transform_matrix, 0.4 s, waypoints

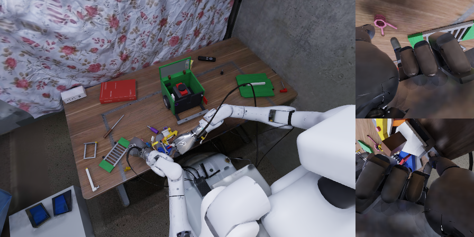R 337 187 8, 34 26 -91, 1 -96 -27, 0, tips -53 -158 224, -56 -164 223, -25 -142 141, -5 -144 132, 11 -151 128. L 461 345 42, 24 -17 -96, 54 84 -1, 32, tips -71 143 216, -72 186 220, -35 149 126, -22 154 116, -3 163 109. Camera 30 341 963, 46 -23 -86, -45 -89 0
right matrix: 0.941 0.013 0.337 0.337 -0.079 -0.963 0.259 0.187 0.328 -0.270 -0.905 0.008; gripper: 0.000; thumb: -0.053 -0.158 0.224; index: -0.056 -0.164 0.223; middle: -0.025 -0.142 0.141; ring: -0.005 -0.144 0.132; little: 0.011 -0.151 0.128
left matrix: -0.809 0.538 0.236 0.461 0.512 0.843 -0.168 0.345 -0.289 -0.015 -0.957 0.042; gripper: 0.032; thumb: -0.071 0.143 0.216; index: -0.072 0.186 0.220; middle: -0.035 0.149 0.126; ring: -0.022 0.154 0.116; little: -0.003 0.163 0.109

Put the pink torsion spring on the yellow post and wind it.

right matrix: 0.941 0.012 0.337 0.336 -0.078 -0.965 0.252 0.185 0.328 -0.264 -0.907 0.006; thumb: -0.053 -0.158 0.225
left matrix: -0.817 0.524 0.239 0.468 0.503 0.852 -0.147 0.339 -0.280 0.000 -0.960 0.013; gripper: 0.034; thumb: -0.071 0.144 0.216
